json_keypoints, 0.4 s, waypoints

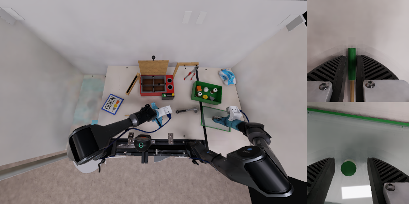R 197 -491 27, 34 -2 -94, -5 -100 1, 45. L 214 -73 16, 12 -32 -94, -94 -33 -1, 14. Camera 115 -16 691, 28 -1 -96, 2 -100 1
{"right": {"points": [156.4, -488.4, 139.7, 198.8, -458.9, 26.6, 195.7, -523.7, 27.1]}, "left": {"points": [199.7, -33.9, 128.2, 197.9, -78.3, 15.4, 229.9, -67.2, 15.6]}}

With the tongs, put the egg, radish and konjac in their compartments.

{"right": {"points": [156.1, -488.2, 139.2, 198.4, -458.3, 26.1, 195.1, -523.6, 26.5]}, "left": {"points": [197.6, -32.9, 129.8, 187.3, -81.3, 17.5, 236.4, -64.2, 17.6]}}
